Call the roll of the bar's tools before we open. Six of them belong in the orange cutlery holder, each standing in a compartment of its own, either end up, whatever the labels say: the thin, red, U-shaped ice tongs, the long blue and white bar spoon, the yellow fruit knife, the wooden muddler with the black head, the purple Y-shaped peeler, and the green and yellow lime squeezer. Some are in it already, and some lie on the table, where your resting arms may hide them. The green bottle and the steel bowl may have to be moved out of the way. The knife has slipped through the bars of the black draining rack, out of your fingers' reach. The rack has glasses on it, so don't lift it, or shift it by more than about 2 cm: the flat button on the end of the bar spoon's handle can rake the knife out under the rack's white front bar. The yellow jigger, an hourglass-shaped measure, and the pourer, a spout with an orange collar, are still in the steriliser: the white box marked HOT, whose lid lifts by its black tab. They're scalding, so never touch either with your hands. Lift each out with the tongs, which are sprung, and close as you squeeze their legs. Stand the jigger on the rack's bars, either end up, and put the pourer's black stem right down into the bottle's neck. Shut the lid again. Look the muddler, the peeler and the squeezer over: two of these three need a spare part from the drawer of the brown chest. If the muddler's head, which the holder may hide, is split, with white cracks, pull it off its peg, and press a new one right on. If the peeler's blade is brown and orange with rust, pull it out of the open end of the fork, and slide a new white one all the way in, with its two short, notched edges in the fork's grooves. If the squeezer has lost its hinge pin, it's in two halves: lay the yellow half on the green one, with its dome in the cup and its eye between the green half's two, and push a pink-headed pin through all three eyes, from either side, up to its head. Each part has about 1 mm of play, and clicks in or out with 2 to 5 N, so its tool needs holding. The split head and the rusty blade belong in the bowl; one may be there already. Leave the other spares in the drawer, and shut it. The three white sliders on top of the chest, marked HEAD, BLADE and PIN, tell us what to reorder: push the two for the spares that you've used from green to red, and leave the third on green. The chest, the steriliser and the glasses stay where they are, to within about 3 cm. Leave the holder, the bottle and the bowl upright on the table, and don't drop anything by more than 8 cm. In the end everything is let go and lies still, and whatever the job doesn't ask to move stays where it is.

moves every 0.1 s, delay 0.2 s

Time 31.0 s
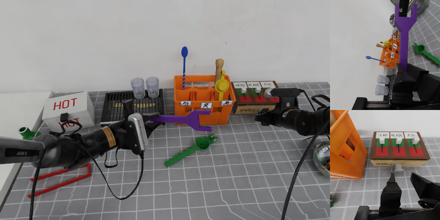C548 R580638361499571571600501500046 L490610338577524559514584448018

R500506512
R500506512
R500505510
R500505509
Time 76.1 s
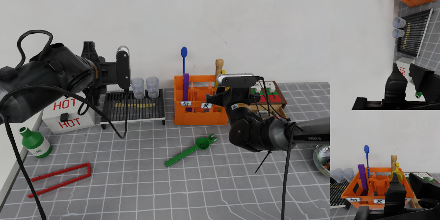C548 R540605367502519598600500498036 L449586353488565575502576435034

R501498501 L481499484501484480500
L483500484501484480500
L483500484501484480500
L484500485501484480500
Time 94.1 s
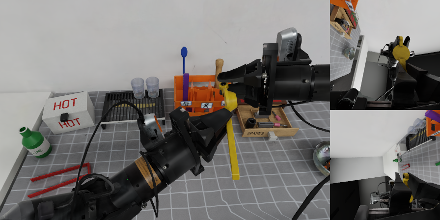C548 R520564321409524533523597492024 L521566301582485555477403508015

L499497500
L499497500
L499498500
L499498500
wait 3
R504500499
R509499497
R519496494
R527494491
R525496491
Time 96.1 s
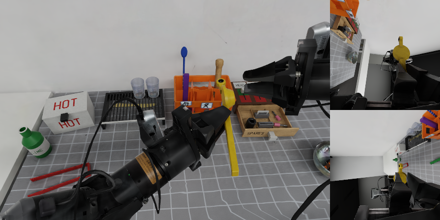C548 R530561317409524533523597494024 L521567304581489557485401502015

L503526524508493523490
L502527523508494523490
L502527523508495523490
L501528522507496524490
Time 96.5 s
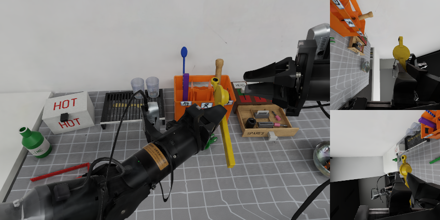C548 R530561317409524533523597493024 L522575311578501563509401491015

L501528521506497524490
L500528520506498524490
L499529520506499524490
L499529519506500525490
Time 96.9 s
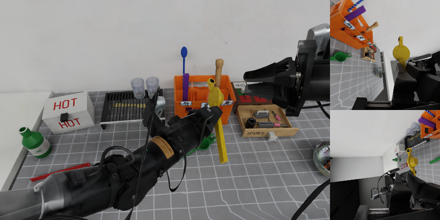C548 R530561317409524533523597493024 L522583318573514567533407483015

L498529518505501525490
L498529517504503524490
L498530516504503524490
L498530514504505524490
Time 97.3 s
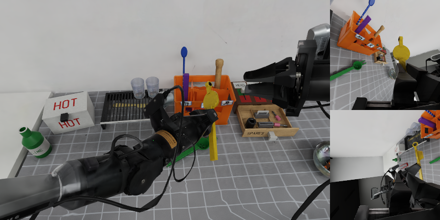C548 R530561317409524533523597493024 L521591323568528568556420477015

L498530513504506524490
L497530513503507523490
L497530512502508524490
L497529510502509523490
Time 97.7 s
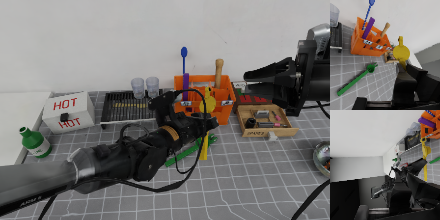C548 R530561317409524533523597493024 L520600328563541566572438469015

L497529509502510522490
L497529508501511521490
L497529507501512521490
L497529505501514521490
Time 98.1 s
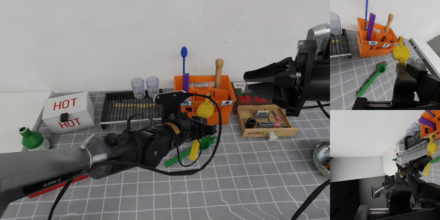C548 R530561317409524533523597493024 L518609331558553562581458460015

L496528504501515521490
L496528504500516520490
L496527503500517519490
L497527502500518517490
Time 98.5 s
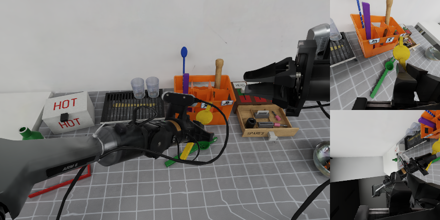C548 R530561317409524533523597493024 L517617333554564555581477447015

L498526500499519515490
L499524499499520513490
L500523498498521512490
L500522497498521511490
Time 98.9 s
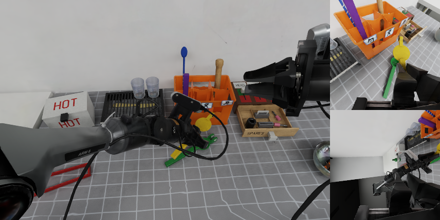C548 R530561317409524533523597493024 L516625334551573545572493431015

L501521496498520510490
L501515496498514506490
L501513496498510504490
L501512496498507502490
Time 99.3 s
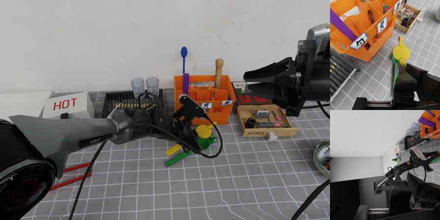C548 R530561317409524533523597493024 L515631334551579535555501417015

L501513497497506501490
L501511497497505501490
L501511497497503501490
L501510497497502500490
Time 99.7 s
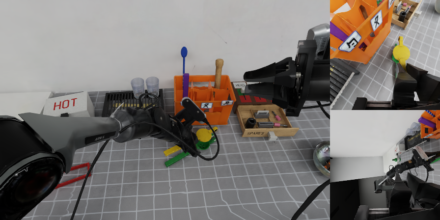C548 R530561317409524533523597493024 L515635334551580531548503413015

L501511497497502500490
L501509497
L501507497
L500505497
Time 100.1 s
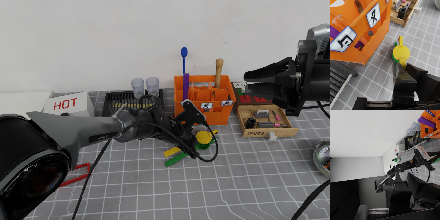C548 R530561317409524533523597493024 L515637333551581530546503411015

L500504498
L500504498
L500504497
L500503498
L500502498
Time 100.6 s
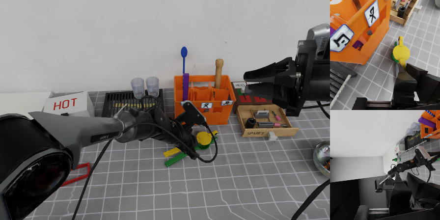C548 R530561317409524533523597493024 L515638333551581529546503411015

L500502498
L501500499
hold
hold
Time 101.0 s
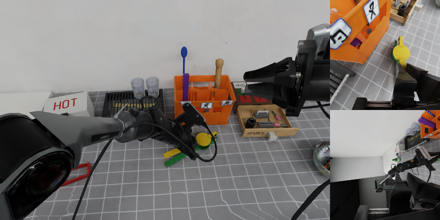C548 R530561317409524533523597493024 L515639333551581528546501411015

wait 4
L500501500
L500502500
L500503500
L500503500
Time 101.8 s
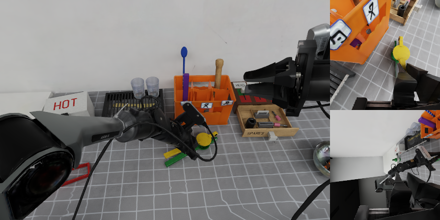C548 R530561317409524533523597493024 L515639333552581527546501411015

L500503500
L500503501
L500503501
L499503501
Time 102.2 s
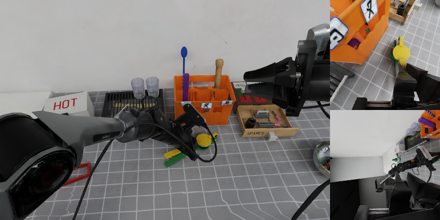C548 R530561317409524533523597493024 L516639333552581527545501411015

L499503502
L499503502
L499502502
L498501502
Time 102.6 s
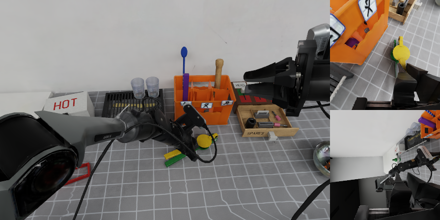C548 R530561317409524533523597493024 L516640333552581526545500411015

L498501502
L498501502
L498501502
L498501502
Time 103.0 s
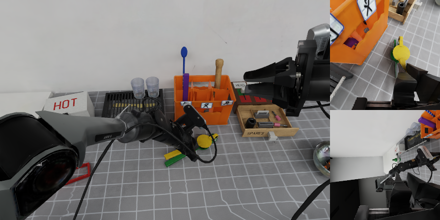C548 R530561317409524533523597493024 L516640333552581526545500411015

L498502501
L498502500
hold
hold
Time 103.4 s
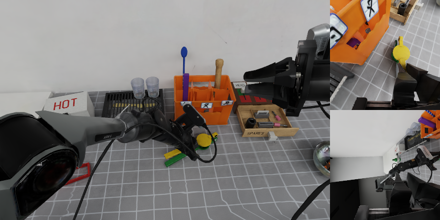C548 R530561317409524533523597493024 L516640333552581528546501411015

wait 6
L501501500
hold
L501502500
L501502500
hold
L501502500
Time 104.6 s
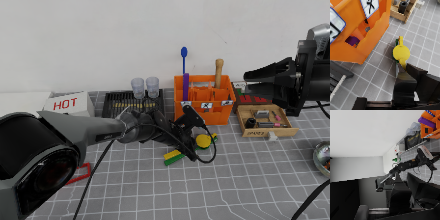C548 R530561317409524533523597493024 L515641333552581527546501411015

L501502500
L501502500
L501502500
L501502500
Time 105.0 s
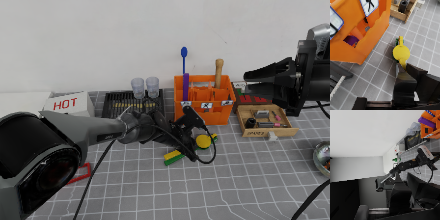C548 R530561317409524533523597493024 L516642333552581527546501411015

hold
hold
hold
hold
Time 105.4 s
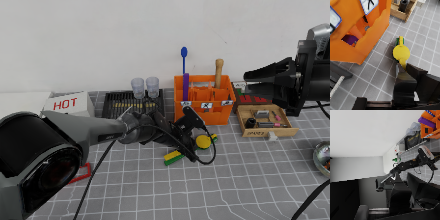C548 R530561317409524533523597493024 L516642333552581527546501411015

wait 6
L501501499
L501502499
L501504499
L501505499
L501505499
L501505499
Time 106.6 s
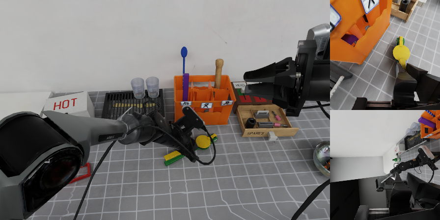C548 R530561317409524533523597493024 L516643334552581528547501411015

L500504498
L500505498
L501503498
L501502499
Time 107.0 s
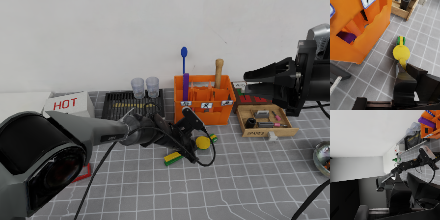C548 R530561317409524533523597493024 L516645333552581528547501412015

L500502498
L500502498
L500502498
L500502498
L500502498
L500502499
L500502499
L500502499
L500502499
L500502499
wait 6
L500501499500500500519
L500501499500501500519
L500501499500500500514
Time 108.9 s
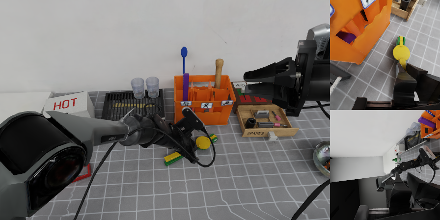C548 R530561317409524533523597493024 L516645334552581528547501412017

L500496502
L501494503
L501494503
L501494503
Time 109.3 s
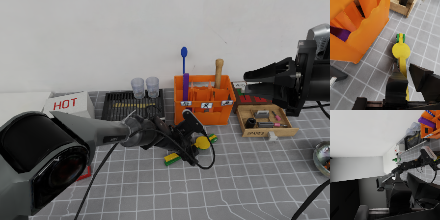C548 R530561317409524533523597493024 L516647332551581527546501411032

L501495502
L500495502
L500497502
L500498502
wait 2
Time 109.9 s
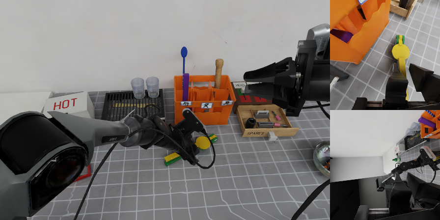C548 R530561317409524533523597493024 L516646333552581528546501411032

L499499501
L499498502
L499497503
L499496503
L498496502
L498496502
L498497502
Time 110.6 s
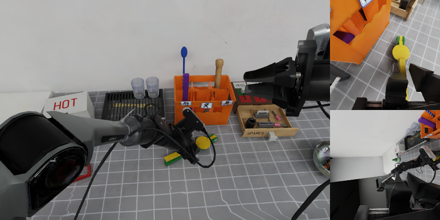C548 R530561317409524533523597493024 L516645333552581528546501411032

L498497502
L499498501
hold
hold
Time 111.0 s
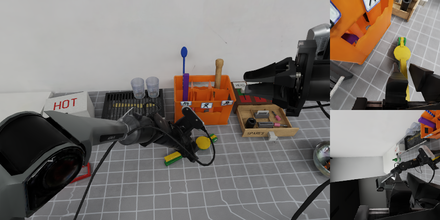C548 R530561317409524533523597493024 L515644334551581529547502412032

hold
L499499500499500500468
L499499500499500500468
L500500500499500500483
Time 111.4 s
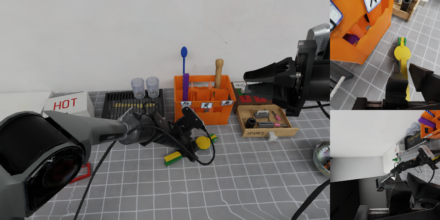C548 R530561317409524533523597493024 L515644334551581529547502412025

L500500500500500500486
L500500500500500500486
L500500500500500500486
hold
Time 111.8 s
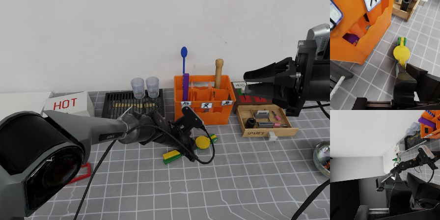C548 R530561317409524533523597493024 L515643334551581528547501412015

hold
hold
hold
hold
hold
hold
L499500500
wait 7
L500500499500500500519
L500500499500500500519
L500500499500500500514
L499502499
L499502499
L499502498
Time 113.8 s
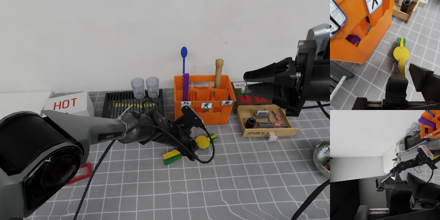C548 R530561317409524533523597493024 L515643335552581529547501412032

L499502499
hold
hold
hold
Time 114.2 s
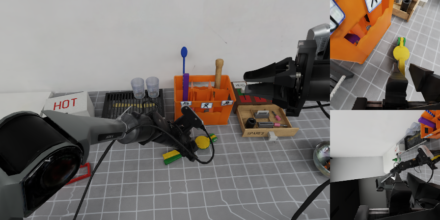C548 R530561317409524533523597493024 L515643334552581528547501412032

hold
L501504499500501502500
L501506499499501503500
L502509499498501503500
L502510500498501504500
L503510500498501504500
L503508499499501503500
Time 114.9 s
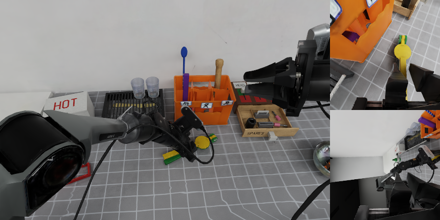C548 R530561317409524533523597493024 L514645334549582528547502412032

L503508499499502503500
L503508499499502503500
L504506500
L504504499
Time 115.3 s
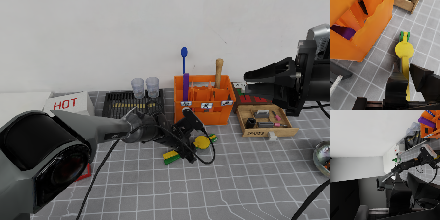C548 R530561317409524533523597493024 L514647334547585526546502411032

L504502499
L504501500
L503501500
L503501500
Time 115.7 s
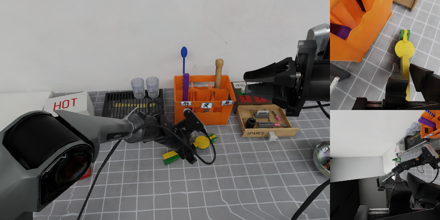C548 R530561317409524533523597493024 L514648334546586525545502411032

L502501500
L502501500
hold
hold
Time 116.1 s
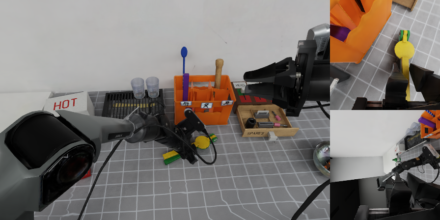C548 R530561317409524533523597493024 L514649334546586525545502411032

L500500500500500500468
L499500500500499500468
L500500500500499500483
L500500500500500500486
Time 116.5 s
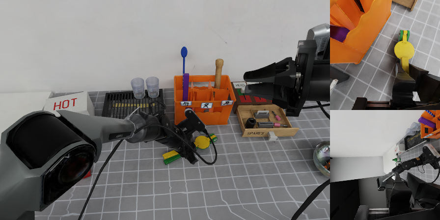C548 R530561317409524533523597493024 L515649334545586524545502411016

L499500500500500500486
L499500500500500500486
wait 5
R502505504500500497500
R505511509500501494500
R510521517500501489500
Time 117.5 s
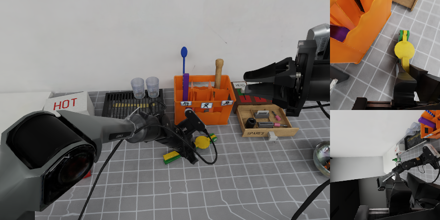C548 R530561317409524533523597493024 L515649334545586524545502411015

R515528525500502486500
R516528527501503486500
R519530530503504484500
R523532533504505483500
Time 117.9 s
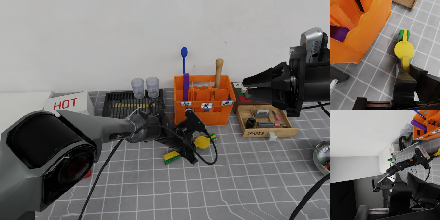C548 R532568320411534530533594491024 L515649334545586524545502411015

R525532536505506482500
R529534540505507482500
R531534543507508481500
R533533544508509481500
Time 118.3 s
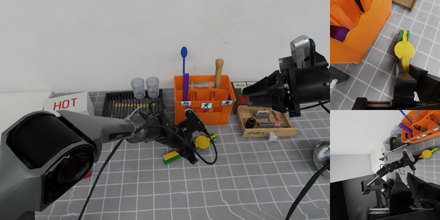C548 R536578323416547526547588492024 L515649334545586524545502411015

R535534547509509479500
R538534550511510478500
R540533553512511479500
R543533555514511478500
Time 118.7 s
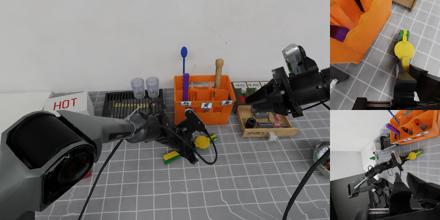C548 R542588327422560519560580493024 L515649334545586524545502411015

R545533559515511477500
R545532560517511477500
R547532560518510477500
R549531560518509476500
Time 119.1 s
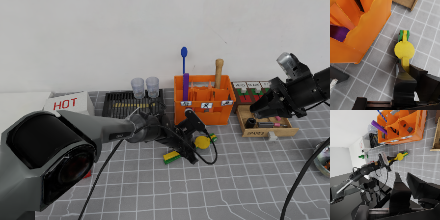C548 R549598330432572514572569496024 L515649334545586524545502411015

R548529559518509477500
R549528559519508477500
R550528560520506477500
R548525559520505478500
